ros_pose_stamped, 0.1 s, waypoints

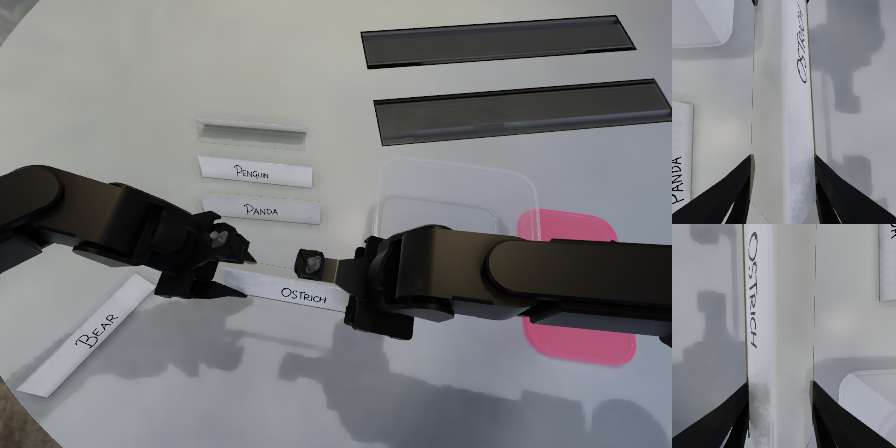R 359 -36 104, 6 31 -95, 98 -19 0, 43. L 388 118 99, -13 -60 -79, -98 20 1, 43. Camera 271 2 562, 39 -2 -92, -1 -100 2
right_pose: {position: {x: 0.3590, y: -0.0358, z: 0.1040}, orientation: {x: -0.761, y: -0.629, z: -0.122, w: 0.101}}
right_gripper: {position: 0.0434}
left_pose: {position: {x: 0.3884, y: 0.1177, z: 0.0992}, orientation: {x: 0.601, y: -0.732, z: 0.200, w: 0.253}}
left_gripper: {position: 0.0433}

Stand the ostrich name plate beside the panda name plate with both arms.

right_pose: {position: {x: 0.4185, y: 0.0166, z: 0.0948}, orientation: {x: -0.765, y: -0.624, z: -0.120, w: 0.103}}
right_gripper: {position: 0.0000}
left_pose: {position: {x: 0.4384, y: 0.1718, z: 0.0938}, orientation: {x: 0.601, y: -0.734, z: 0.199, w: 0.244}}
left_gripper: {position: 0.0005}
